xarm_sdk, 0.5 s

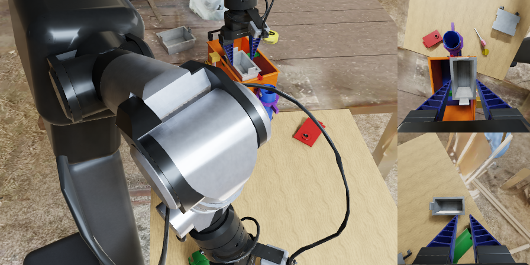R 133 -492 103, 32 -38 -87, -76 -65 0, 30. L 427 42 228, -1 -25 -97, -100 6 0, 62. Camera -108 -718 895, 32 61 -73, 89 -46 0
right.set_servo_cartesian([133.5, -492.5, 103.5, 180.0, -29.9, -49.8])
right.set_gripper_position(244)
left.set_servo_cartesian([427.4, 41.9, 228.5, -179.8, -14.6, -93.5])
left.set_gripper_position(508)

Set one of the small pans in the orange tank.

right.set_servo_cartesian([133.4, -492.4, 103.5, 180.1, -29.9, -49.9])
left.set_servo_cartesian([427.6, 42.3, 217.2, -180.0, -13.9, -93.6])
left.set_gripper_position(168)
